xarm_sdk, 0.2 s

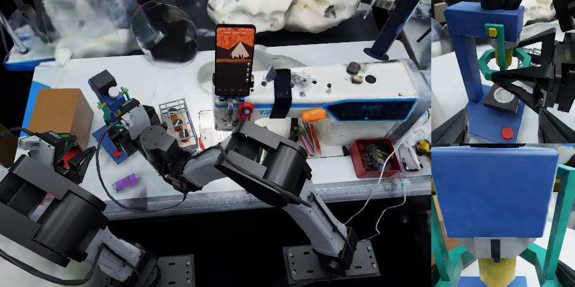R 361 259 134, 79 60 -7, 61 -79 2, 78. L 265 338 167, 80 -55 -24, -56 -83 0, 54. Camera -105 65 826, 47 -4 -88, -8 -100 0
right.set_servo_cartesian([361.3, 259.1, 133.9, 165.9, -86.1, 51.4])
right.set_gripper_position(671)
left.set_servo_cartesian([265.2, 337.7, 166.7, 179.3, -76.0, -33.7])
left.set_gripper_position(468)

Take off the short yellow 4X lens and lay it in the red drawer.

right.set_servo_cartesian([361.2, 260.1, 144.6, 178.6, -88.1, 38.8])
right.set_gripper_position(626)
left.set_servo_cartesian([265.1, 337.6, 166.6, 179.5, -76.0, -33.8])
left.set_gripper_position(478)
